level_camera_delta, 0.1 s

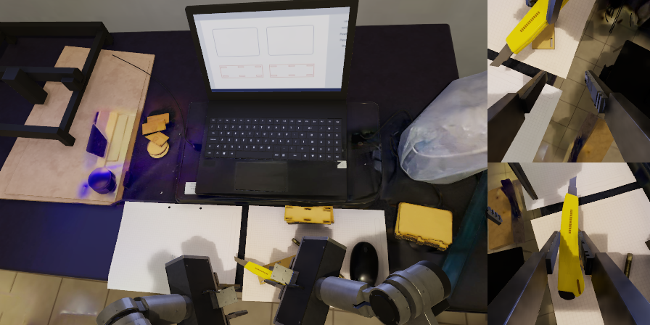R -55 754 92, -54 81 22, 38 0 92, 21. L -125 755 46, 36 93 12, 30 0 -95, 45. Camera 809, -14 90 42, 99 15 0

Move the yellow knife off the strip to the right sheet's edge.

R506498503500502501487 L500500500500500500501
